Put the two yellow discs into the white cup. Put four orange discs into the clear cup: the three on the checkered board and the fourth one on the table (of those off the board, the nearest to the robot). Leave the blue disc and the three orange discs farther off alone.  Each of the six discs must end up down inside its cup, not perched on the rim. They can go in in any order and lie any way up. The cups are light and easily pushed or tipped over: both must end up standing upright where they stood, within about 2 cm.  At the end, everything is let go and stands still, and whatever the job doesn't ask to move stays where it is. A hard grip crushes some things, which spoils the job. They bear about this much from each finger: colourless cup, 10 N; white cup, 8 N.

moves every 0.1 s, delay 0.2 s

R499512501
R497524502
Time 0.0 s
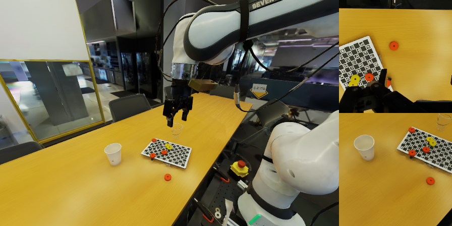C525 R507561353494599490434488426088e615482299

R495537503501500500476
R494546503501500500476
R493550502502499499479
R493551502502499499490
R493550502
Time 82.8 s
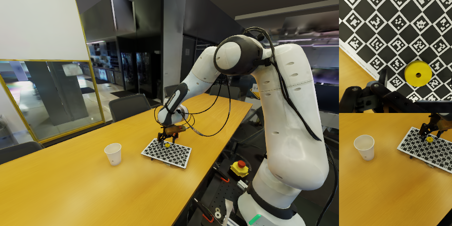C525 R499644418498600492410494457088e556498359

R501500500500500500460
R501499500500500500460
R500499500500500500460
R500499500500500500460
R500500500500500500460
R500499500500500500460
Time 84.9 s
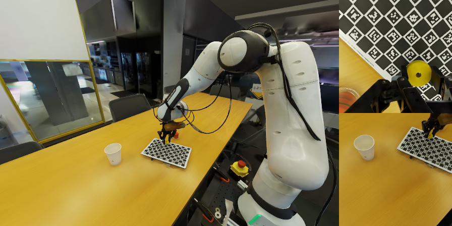C525 R495634419496600493411493456037e559494355

R462465474502490497490
R465477476502491496490
R466483479502492496490
R465486482502492496490
R463488483503492496490
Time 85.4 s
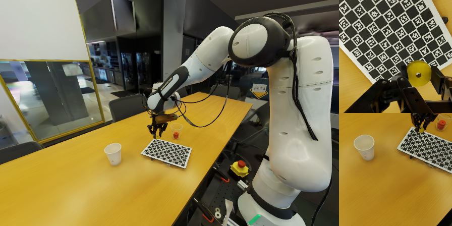C525 R478620409495600493418492444037e559491349

R461491484503492496490
R460493484503492496490
R459494484503492496490
R459494485503492496490
R459494485503492496490
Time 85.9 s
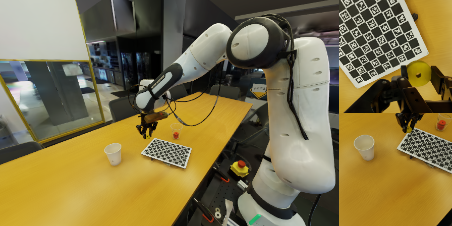C525 R465615402496600495424493435037e555492347

R459494486503492496490
R458494486503492496490
R458494486503492496490
R457495486503492496490
R457495486504492496490
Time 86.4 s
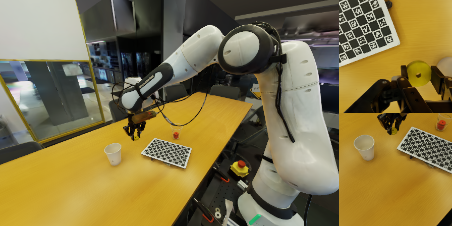C525 R447611394496600496434494425037e547497347

R459497488504492496490
R461499489504492496490
R464503491504493496490
R465505493504493497490
R467509494504495497490
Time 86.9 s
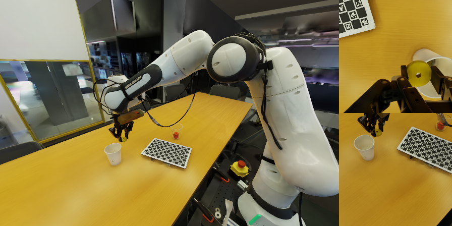C525 R434609388497600497442496419037e540503347

R469511496503497497490
R473515497503499497490
R476518499503500497490
R482521501503500497490
R487522501504501497490
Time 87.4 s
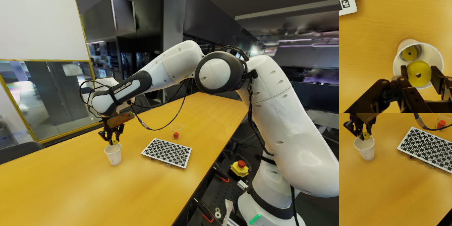C525 R422612384497600497446496416037e533511347

R493525502504501496490
R498525502504501497490
R500523502504502497490
R500520503504502498490
R500517503505502499490
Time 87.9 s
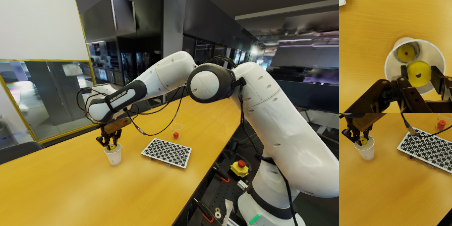C525 R419621383499600496447496415037e529518348

R500514504505501499490
R501513503505501499490
R502512503505501498490
R502512503505501498490
R503512503505501499490
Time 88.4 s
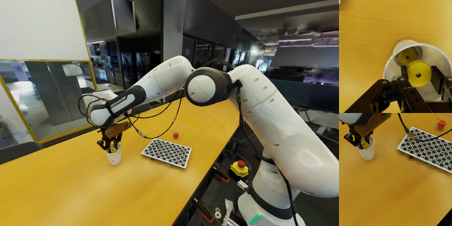C525 R419626383499600496446496416037e528520349

R502509503505501499490
R502507503505501499490
R503504503505501498490
R503503503505501498490
R503503503505502498490
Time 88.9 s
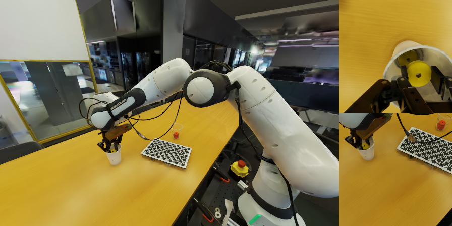C525 R419628383499600496447496416037e527521349

R503503503504502498490
R503503502504501499490
R502502501
R502501501
hold
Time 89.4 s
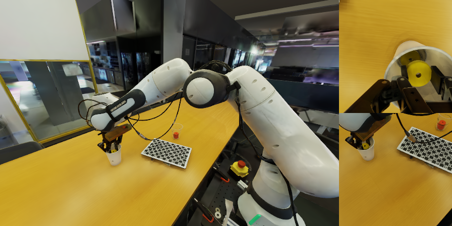C525 R419629383500600499446499416037e527521348

R501498501
R501498500
R501498500
R501498499
R501498499
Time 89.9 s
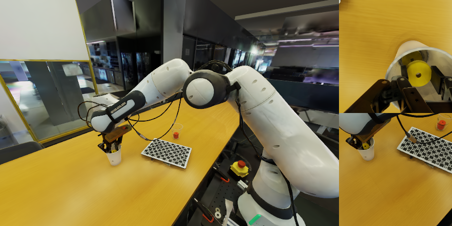C525 R420630384500600500446500416037e527521348

R501498499
R501498499
R501498499
hold
hold
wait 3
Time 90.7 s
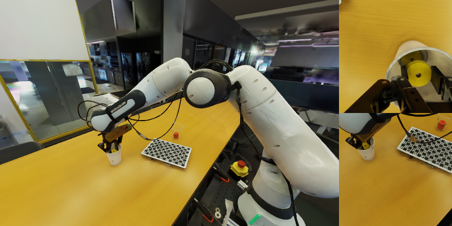C525 R420629384500600500446501416037e527520348

R500500500499500500514
R500500500499500500505
R500500500499500500505
hold
hold
hold
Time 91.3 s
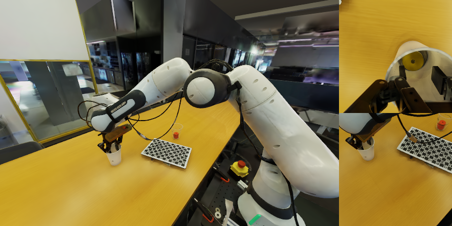C525 R420629384500600500446501416042e527520348

hold
hold
R499500498
R499500498
hold
R500488499
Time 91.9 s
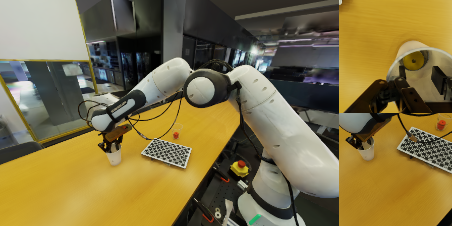C525 R420629384500600500445500416042e527520348

R500477499
R500459500
R500446500
R500439500
R501437500
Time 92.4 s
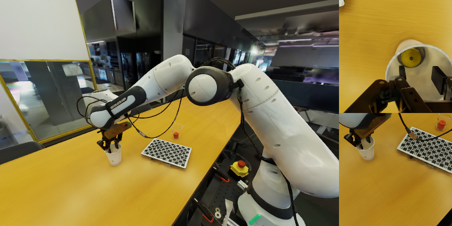C525 R420623384500600500445500416042e528518347

R501444500500500499540
R500452501500500499540
R499465501500500500540
R498476501500499500532
R499488501500499500522
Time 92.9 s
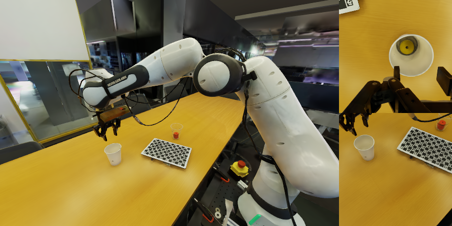C525 R420600383500600500445500416065e532511345

R499495501500500499512
hold
R498500501
R497500501
R497500501
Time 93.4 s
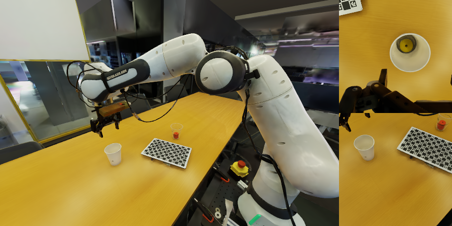C525 R421597383501600500445500416088e533510345

R497501501
R496501501
R497502501
R497503501
R498503500
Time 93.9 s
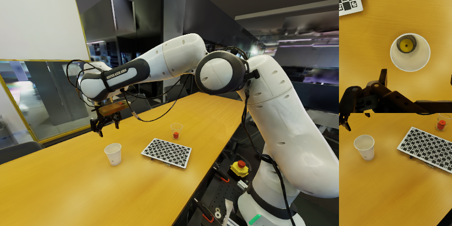C525 R420596384501600500445500416088e533510345

R498502500
hold
hold
hold
hold
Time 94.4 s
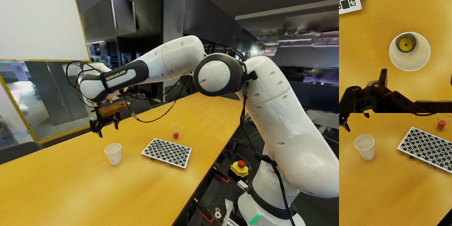C525 R420597384501600499445500416088e532511345

hold
hold
hold
hold
hold
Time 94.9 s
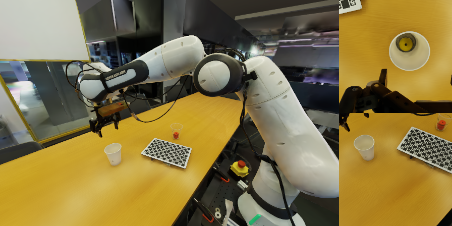C525 R419597384501600500445500416088e532511345

hold
hold
hold
hold
hold
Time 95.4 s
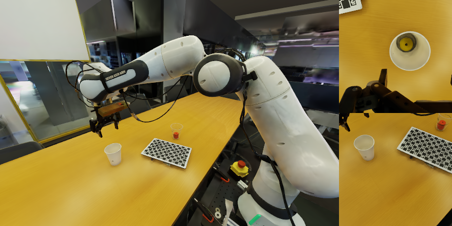C525 R420597384501600500445500416088e532511345

hold
hold
hold
hold
hold
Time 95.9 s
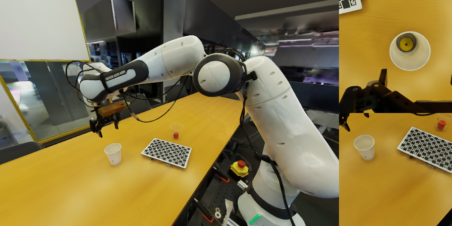C525 R420597384501600500445500416088e532511345

done
